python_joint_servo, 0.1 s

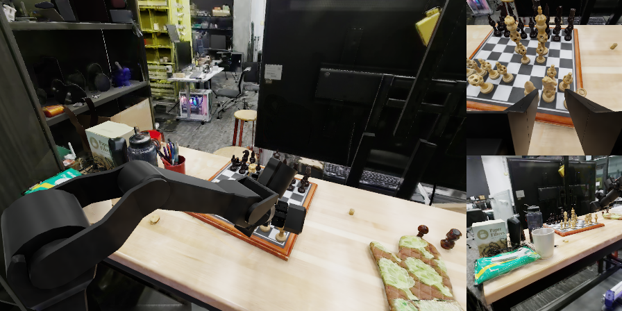R joints -25 100 63 -6 -20 -17, 448 -145 124, 77 2 -64, 1 -100 -1, 34. Camera -14 -216 541, 82 30 -49, 37 -93 4
arm.servo_j([-0.439, 1.747, 1.107, -0.110, -0.349, -0.290])
arm.gripper.move(0.034)

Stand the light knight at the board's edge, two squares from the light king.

arm.servo_j([-0.412, 1.834, 1.153, -0.070, -0.323, -0.273])
arm.gripper.move(0.035)
